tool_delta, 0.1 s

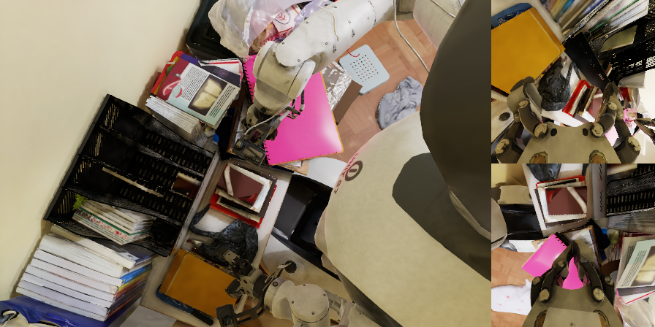R 20 795 187, -21 90 -38, -87 0 49, 0. L -53 844 -126, -77 57 29, -20 -65 74, 111. Camera 987, 0 99 16, 100 0 0

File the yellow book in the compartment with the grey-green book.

R500500500500500500500 L498480492502501490501
